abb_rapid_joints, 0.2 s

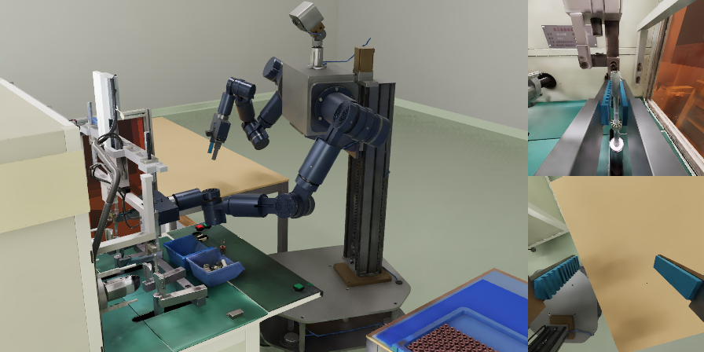R joints 120 -68 60 134 34 -128 -129, 379 -423 120, 30 2 -95, 0 -100 -2, 92. L joints -116 -95 140 -57 76 62 -101, 787 301 180, 96 29 -5, 29 -96 -1, 10. Torso joints 491. Base. Camera 793 2011 917, -24 -91 -34, -97 25 0
T_ROB_R: MoveAbsJ [120.2,-67.9,60.5,133.8,34.2,-128.4,-129.3], vmax, fine, tool0;
T_ROB_R: g_MoveTo 91.6;
T_ROB_L: MoveAbsJ [-116.4,-95.1,140.5,-57.0,75.9,61.7,-101.2], vmax, fine, tool0;
T_ROB_L: g_MoveTo 9.5;
Set_torso [490.9];
Set_base [0.0,0.0,0.0];

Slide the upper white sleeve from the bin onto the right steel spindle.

T_ROB_L: MoveAbsJ [-116.5,-95.9,137.8,-64.4,64.6,61.5,-87.8], vmax, fine, tool0;
T_ROB_L: g_MoveTo 4.9;
